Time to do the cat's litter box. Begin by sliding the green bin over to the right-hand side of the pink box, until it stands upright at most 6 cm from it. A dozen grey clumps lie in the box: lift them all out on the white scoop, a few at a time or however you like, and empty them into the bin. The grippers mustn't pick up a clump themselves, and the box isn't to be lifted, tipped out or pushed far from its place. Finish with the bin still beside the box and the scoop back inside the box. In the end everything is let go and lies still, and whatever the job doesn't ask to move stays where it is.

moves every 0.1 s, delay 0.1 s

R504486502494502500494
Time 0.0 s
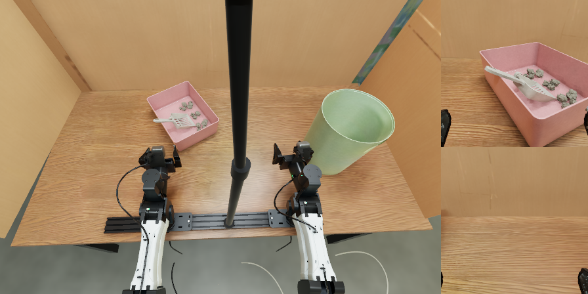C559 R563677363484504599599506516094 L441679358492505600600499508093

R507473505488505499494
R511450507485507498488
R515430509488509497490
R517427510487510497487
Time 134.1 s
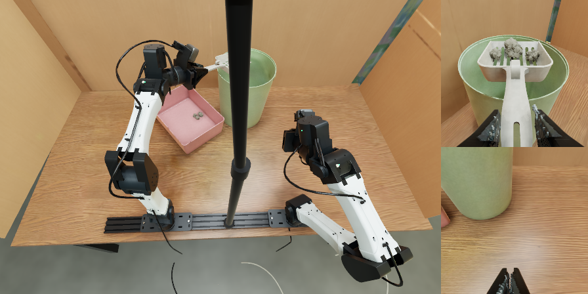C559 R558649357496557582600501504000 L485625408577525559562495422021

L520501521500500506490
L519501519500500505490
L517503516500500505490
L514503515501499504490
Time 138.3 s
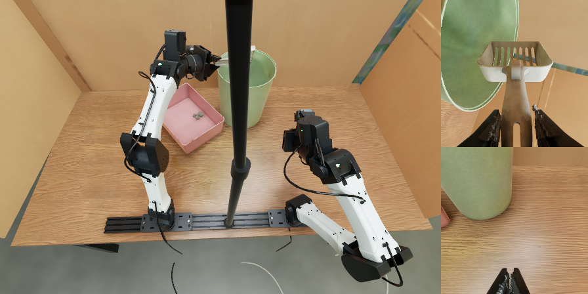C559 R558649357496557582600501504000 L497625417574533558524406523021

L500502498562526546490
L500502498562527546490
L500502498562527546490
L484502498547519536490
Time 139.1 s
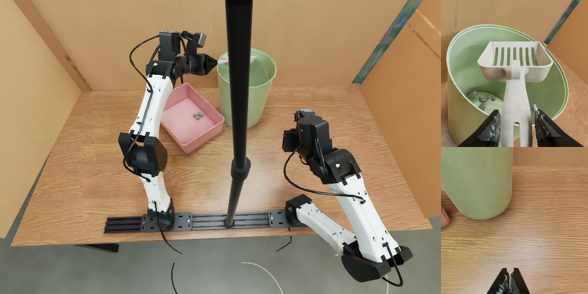C559 R558649357496557582600501504000 L491627418574534558568462437021

L453490487512503507490
L465488486510503505490
L467489485510504505490
L465490485509504505490
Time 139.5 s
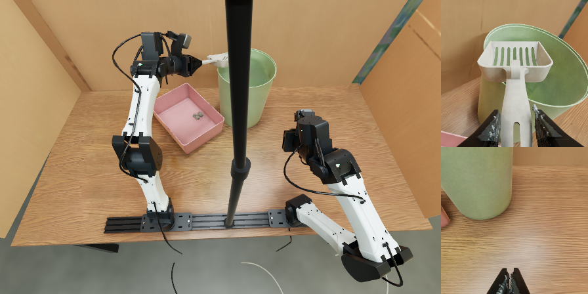C559 R558649357496557582600501504000 L477627419571535561570472435021

L456490486510503506490
L466488487510503505490
L468484487512504505490
L467484486512504505490
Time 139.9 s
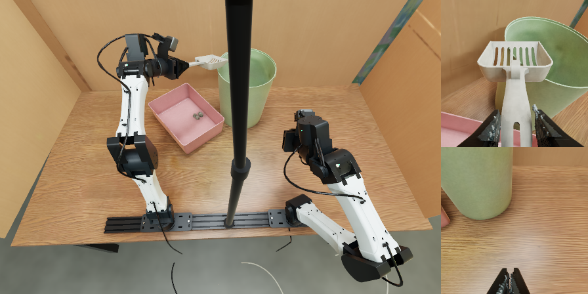C559 R558649357496557582600501504000 L465629418569537562572478434021

L458484487512503506490
L468484489511503505490
L470490491510504506490
L468502493508504507490
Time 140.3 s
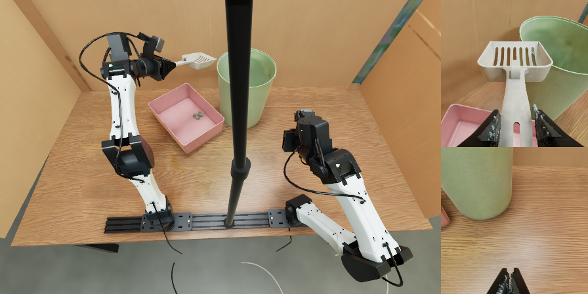C559 R558649357496557582600501504000 L454627416567536565573486433021

L459509497507503508490
L469509499506503506490
L479518499503504508490
L487526497500504509490
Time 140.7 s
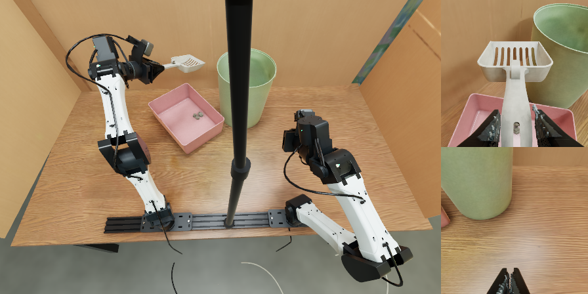C559 R558649357496557582600501504000 L443630415564539566573493432021

L485534498498503511490
L485528499499501509490
L485537498496501509490
L486544495493502509490
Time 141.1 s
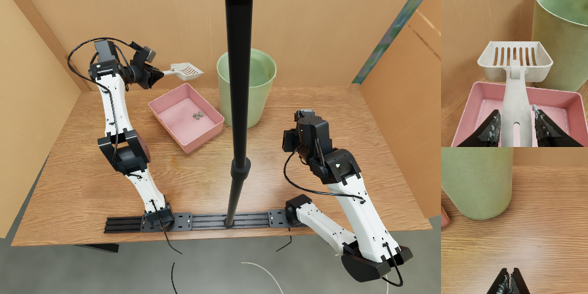C559 R558649357496557582600501504000 L441637415562546563571499430021

L485552493490502511490
L487542495493501509490
L487542492493502509490
L488544488492503509490
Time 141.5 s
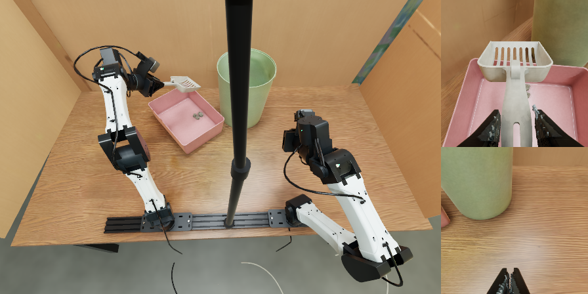C559 R558649357496557582600501504000 L439649413559557558570500429021

L488549485490505511490
L490540488492504508490
L490540488493504508490
L491544485492505508490
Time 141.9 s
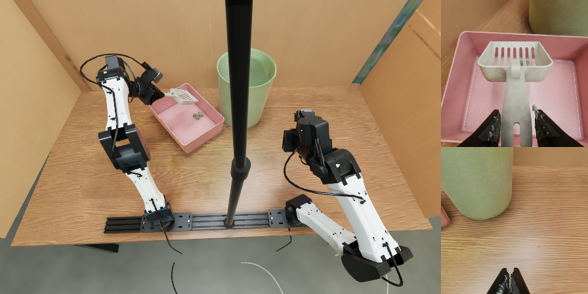C559 R558649357496557582600501504000 L437660410555567551567501426021

L491548483491506509490
L493547486493505507490
L495545489495503504490
L497540491496502502490
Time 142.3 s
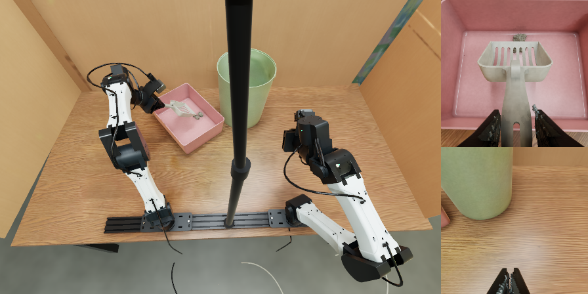C559 R558649357496557582600501504000 L435675407550575543564501423021

L498527491497502500490
L499520493
L500519495
L500521494
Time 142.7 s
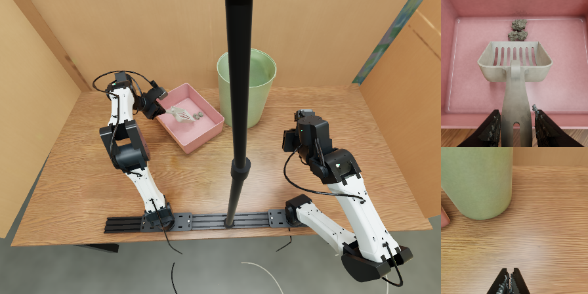C559 R558649357496557582600501504000 L435681407549576542563501422021

L500519493
L500518493
L500515493
L500514493
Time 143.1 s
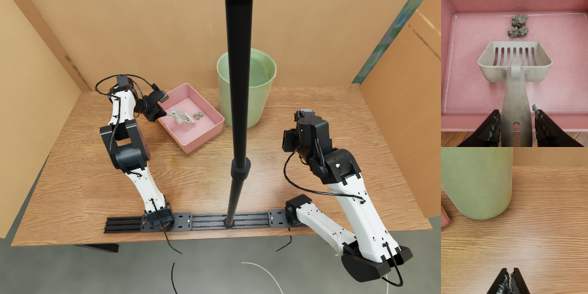C559 R558649357496557582600501504000 L435685407549576541563502422021

L500514493
L500515493
L500515493
L500512493
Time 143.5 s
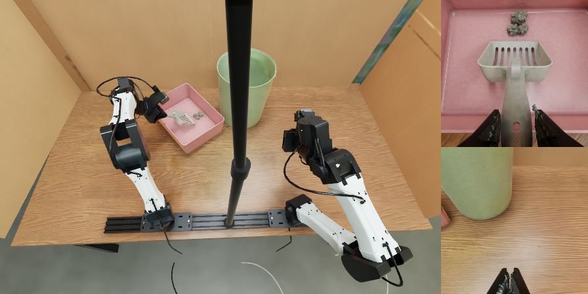C559 R558649357496557582600501504000 L435687407549576541563502422021

L500510493
L500509493
L500509493
L500508494
L500508494
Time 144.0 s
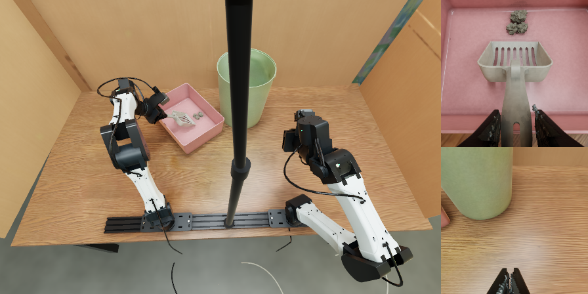C559 R558649357496557582600501504000 L435688406550577541563501422021

L499505495
L499503497
L499502498
hold
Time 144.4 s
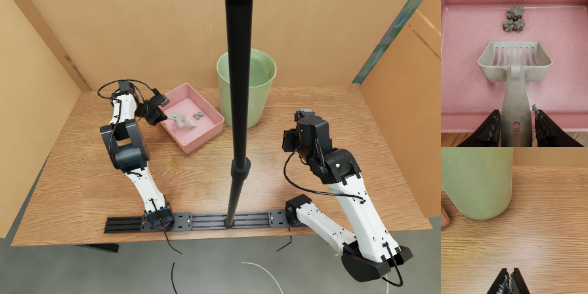C559 R558649357496557582600501504000 L435689405551576540562500422021

hold
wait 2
L505500505
L510500510
L516500515
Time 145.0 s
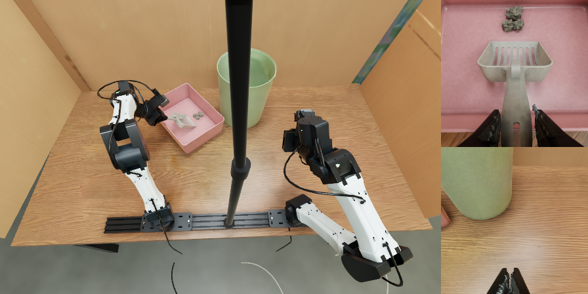C559 R558649357496557582600501504000 L435689405551576540562499422021

L520500519
L524498522
L524497523
L522496522
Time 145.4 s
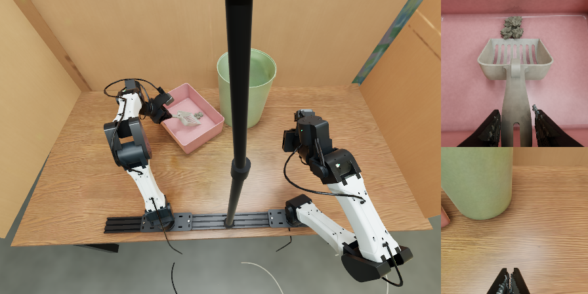C559 R558649357496557582600501504000 L441691410552576539561499421021

L521495521500497501490
L520495521500497501490
L520495521
L514494516
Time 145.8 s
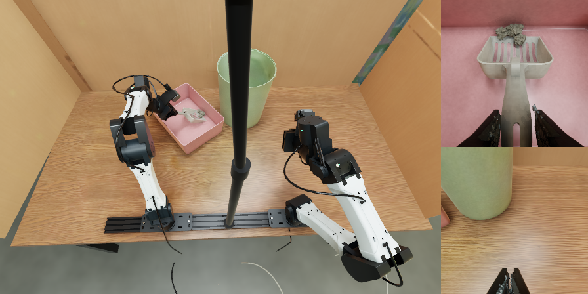C559 R558649357496557582600501504000 L446691414552576539562499421021

L509494511
L505494508
L504494508
L501495505503499499490
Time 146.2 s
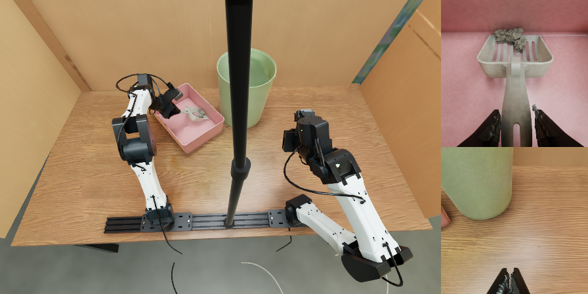C559 R558649357496557582600501504000 L448691416552576539562498422021

L498495503505499497490
L493497496509500491490
L490498487511501485490
L486493481512501481490
